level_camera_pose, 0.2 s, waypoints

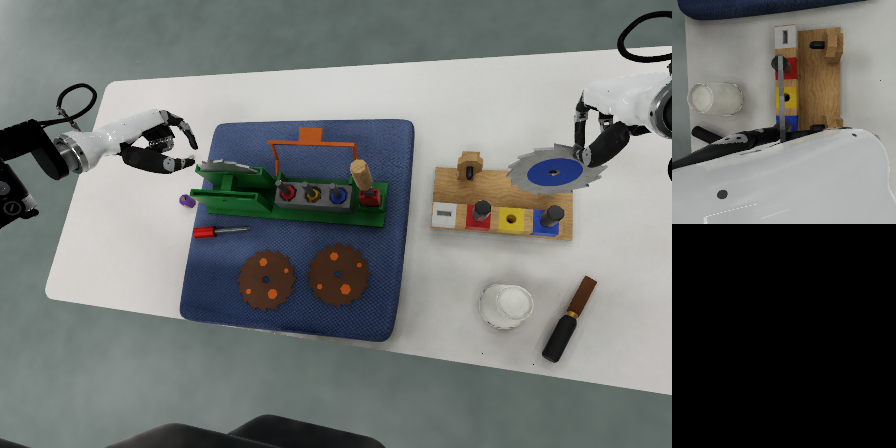R 201 504 212, -36 92 -14, 16 21 97, 3, tips -36 134 216, -32 154 203, -40 120 159, -60 125 150, -80 130 142. L -343 524 269, 72 68 -9, 1 12 99, 21, tips 36 127 222, 32 164 207, 41 123 159, 61 128 151, 82 135 145. Camera 745, -20 95 25, 98 20 0
R550626303464592486516521597003t500500500i500500500m500500500r500500500l500500500 L414631317572568491501512599021t500500500i500500500m500500500r500500500l500500500

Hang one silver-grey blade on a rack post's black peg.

R552629304471595486515519597000 L413633318568573491503510599026
